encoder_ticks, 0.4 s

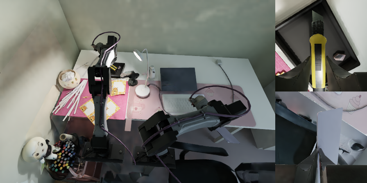R joints -66 74 63 -58 -19 -100, 140 -395 163, 44 -18 -88, 51 -75 41, 3. L joints 1 137 123 -45 -25 -52, 568 203 88, 45 44 -77, 83 -53 18, 25. Camera -163 -49 856, 55 4 -83, 8 -100 1
1293,2895,2767,1390,1832,910,3,2065,3604,3450,1535,1760,1461,25

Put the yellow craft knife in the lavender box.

1293,2895,2767,1390,1832,910,0,2070,3724,3581,1486,1783,1510,0
